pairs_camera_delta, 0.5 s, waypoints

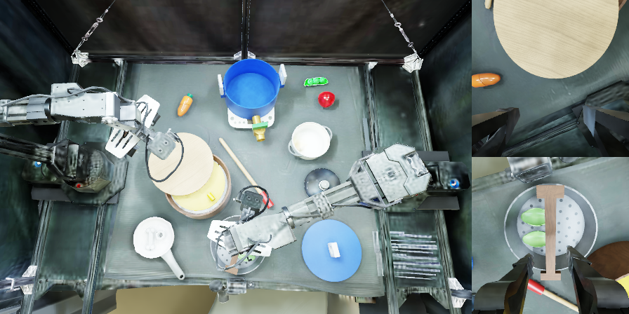R 8 229 782, 1 29 96, -95 -28 10, 39. L -237 -57 759, 0 18 98, -55 82 -15, 62. Camera 924, 0 -29 -96

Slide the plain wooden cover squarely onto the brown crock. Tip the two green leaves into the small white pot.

R: position x=+1 y=+3 z=+4 rotation rx=+0.1 ry=+0.5 rz=-0.3 grip=+1 | L: position x=-5 y=-32 z=+71 rotation rx=-4.1 ry=+1.3 rz=+10.2 grip=+1
